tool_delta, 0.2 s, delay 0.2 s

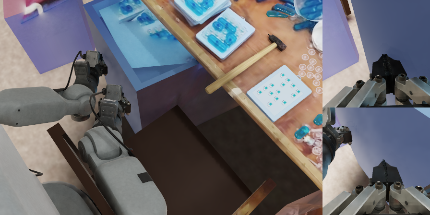R -123 977 479, 8 64 76, 99 1 -12, 0. L -220 1094 682, 7 55 83, 100 0 -8, 0. Camera 777, 0 92 40, 100 0 0

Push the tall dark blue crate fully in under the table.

R515500495510488488500 L494491498501499500500
